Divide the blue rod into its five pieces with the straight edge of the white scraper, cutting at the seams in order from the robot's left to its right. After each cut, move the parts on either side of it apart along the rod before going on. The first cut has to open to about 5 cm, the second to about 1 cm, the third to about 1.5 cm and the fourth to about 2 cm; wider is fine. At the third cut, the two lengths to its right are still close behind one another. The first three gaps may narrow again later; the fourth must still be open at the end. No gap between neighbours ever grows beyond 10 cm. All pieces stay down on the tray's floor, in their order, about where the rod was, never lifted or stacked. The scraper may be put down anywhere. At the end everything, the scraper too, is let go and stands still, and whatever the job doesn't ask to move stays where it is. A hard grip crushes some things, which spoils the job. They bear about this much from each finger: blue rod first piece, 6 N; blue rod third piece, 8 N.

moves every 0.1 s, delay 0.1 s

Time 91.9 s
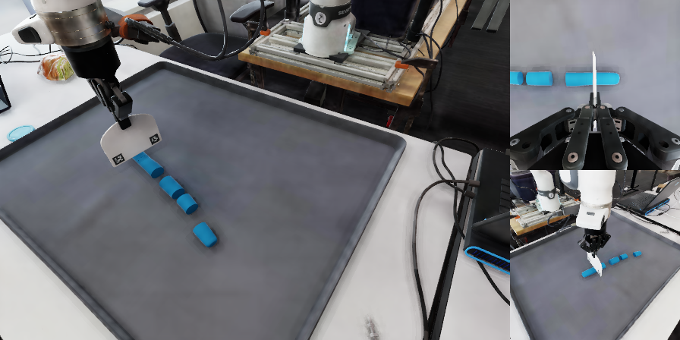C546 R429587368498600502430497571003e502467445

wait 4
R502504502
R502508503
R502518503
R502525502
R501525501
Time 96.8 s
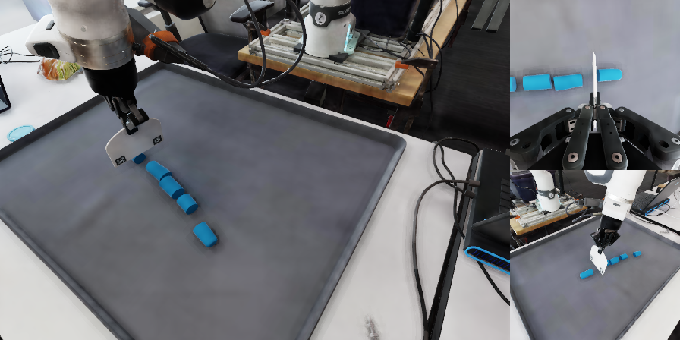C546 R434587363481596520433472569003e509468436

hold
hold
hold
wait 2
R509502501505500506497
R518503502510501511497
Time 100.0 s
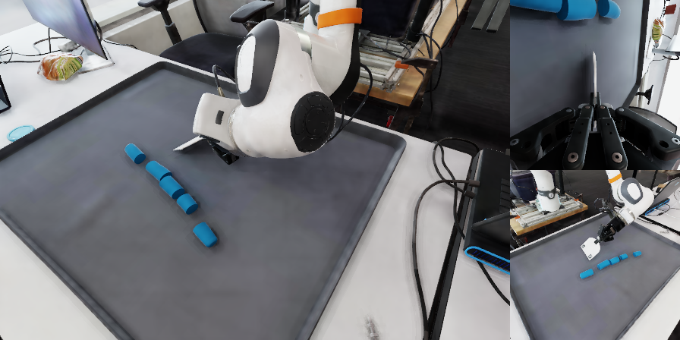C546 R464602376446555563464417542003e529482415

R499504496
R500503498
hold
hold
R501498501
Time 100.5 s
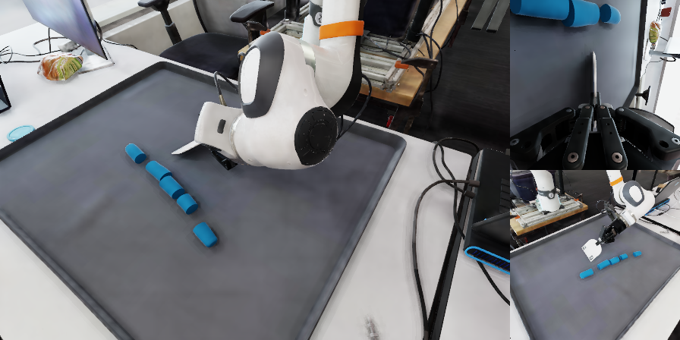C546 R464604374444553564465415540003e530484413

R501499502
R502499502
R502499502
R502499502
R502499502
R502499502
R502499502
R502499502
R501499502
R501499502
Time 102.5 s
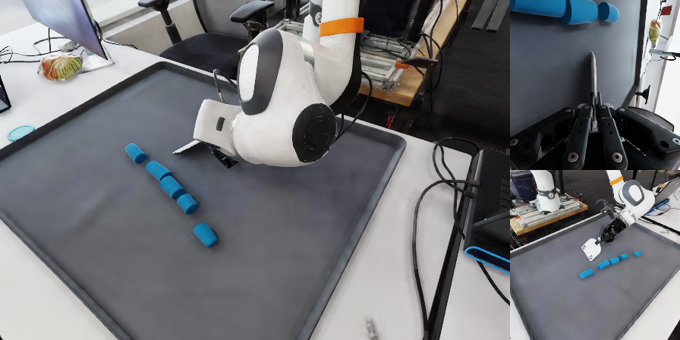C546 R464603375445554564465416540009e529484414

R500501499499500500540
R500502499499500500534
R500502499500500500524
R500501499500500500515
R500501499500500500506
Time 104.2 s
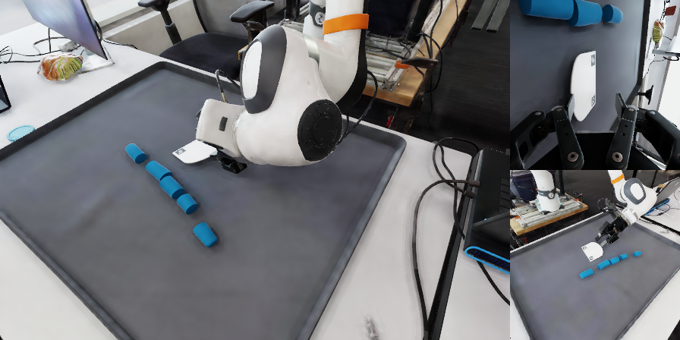C546 R467602372446556563463417542065e530483414

R515434484502500501517
R510447491502500501510
R506465497
R503484502
R501495505
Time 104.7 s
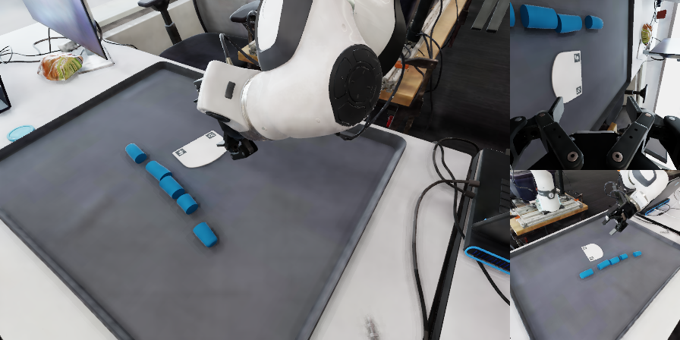C546 R471585365445556562463417542087e533477417

R501498505
R501499503
hold
hold
hold
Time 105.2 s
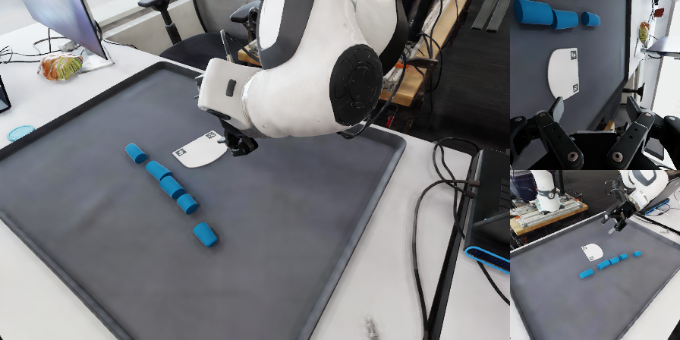C546 R471584367445554564464416541087e534477417

hold
R498499499
R498499499
R498500499
hold
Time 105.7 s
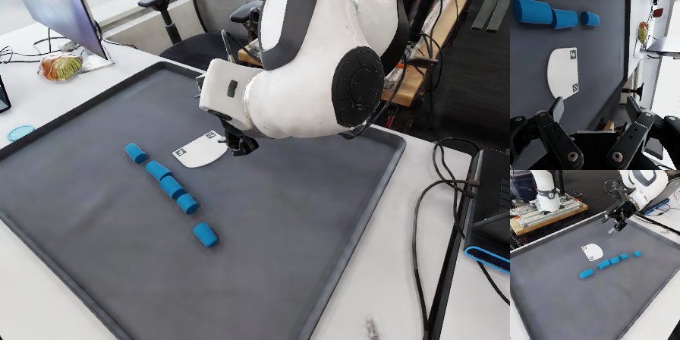C546 R471584367445554564464416540087e534477417

hold
R500500498
hold
hold
hold
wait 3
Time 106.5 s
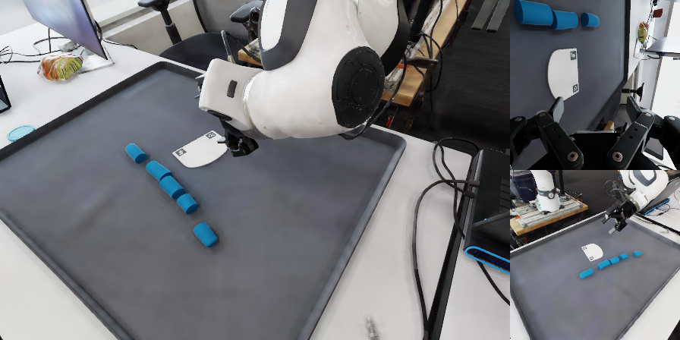C546 R471584366445554564464416540087e534477417

hold
hold
hold
hold
hold
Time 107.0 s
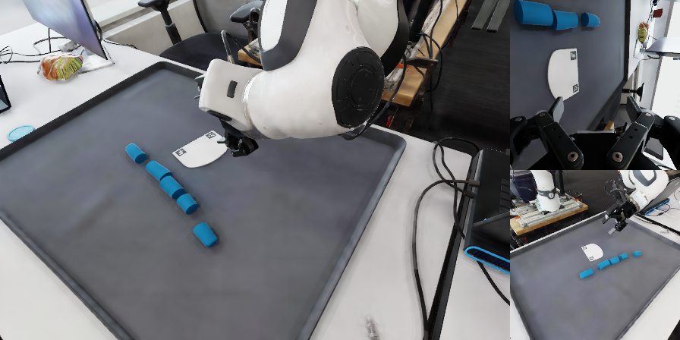C546 R471584366445554564464416540087e534477417

hold
hold
hold
hold
hold
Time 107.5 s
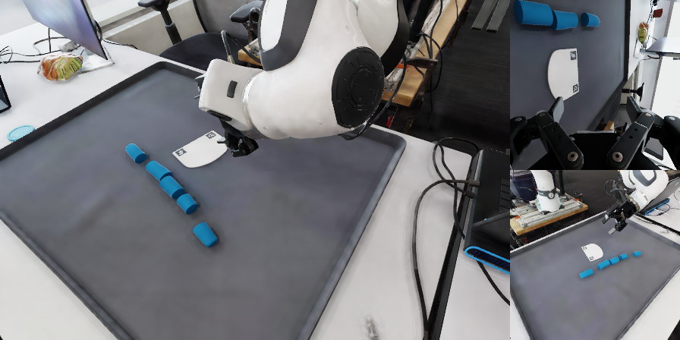C546 R471584366445554564464416540087e534477417

done
